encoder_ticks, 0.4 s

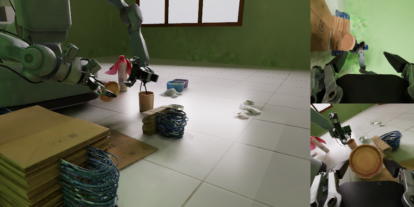R joints -44 65 -16 75 18 -14 -53, 382 79 183, -2 87 -50, 96 -13 -26, 93. L joints 56 -41 35 -55 -109 35 86, 324 210 241, 50 -84 21, 12 31 94, 100. Camera 1167 -427 413, -69 66 -29, 69 72 0
1552,2785,1863,2901,2257,1894,1440,93,2690,1587,2442,1427,806,2451,3024,100

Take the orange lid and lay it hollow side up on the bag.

1633,2779,1788,2899,2139,1797,1457,80,2675,1589,2473,1427,791,2443,3027,101
